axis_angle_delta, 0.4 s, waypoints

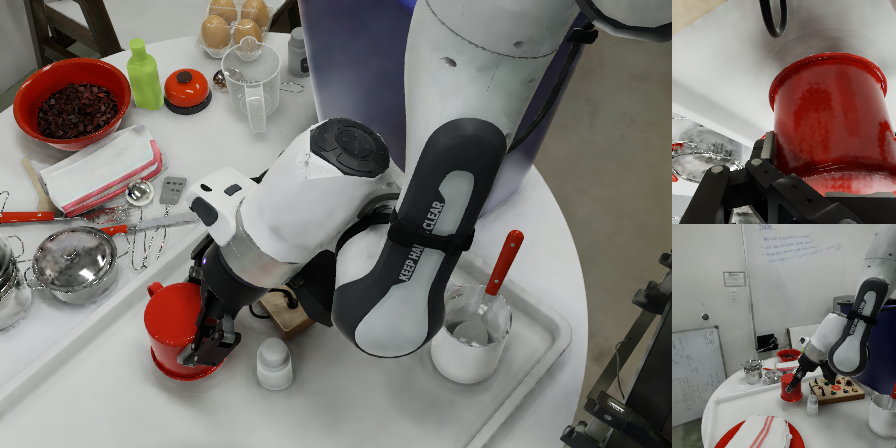R 635 188 80, 42 36 -83, -63 77 1, 82. Camera 258 466 914, 30 -48 -82, -85 -53 0

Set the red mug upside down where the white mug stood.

position: 0.4 -0.3 -2.4; rotation: -0.90 -0.09 0.43 1.9; gripper: 4.1
